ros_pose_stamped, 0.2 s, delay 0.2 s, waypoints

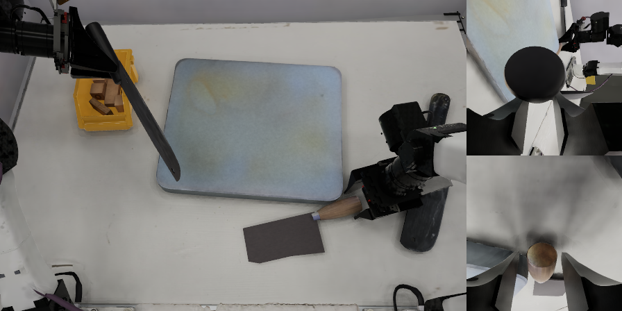R 237 -219 26, 3 7 -100, -96 -28 -4, 50. L 436 256 208, 16 -92 -37, -30 -40 87, 31. Camera 1 8 736, 43 3 -90, 1 -100 -3
right_pose: {position: {x: 0.2372, y: -0.2193, z: 0.0263}, orientation: {x: -0.799, y: 0.600, z: 0.010, w: 0.035}}
right_gripper: {position: 0.0500}
left_pose: {position: {x: 0.4364, y: 0.2559, z: 0.2083}, orientation: {x: 0.822, y: -0.080, z: 0.153, w: 0.542}}
left_gripper: {position: 0.0306}

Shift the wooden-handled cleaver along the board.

right_pose: {position: {x: 0.2351, y: -0.2195, z: 0.0173}, orientation: {x: -0.800, y: 0.599, z: 0.015, w: 0.030}}
right_gripper: {position: 0.0496}
left_pose: {position: {x: 0.4367, y: 0.2567, z: 0.2082}, orientation: {x: 0.822, y: -0.082, z: 0.153, w: 0.543}}
left_gripper: {position: 0.0000}
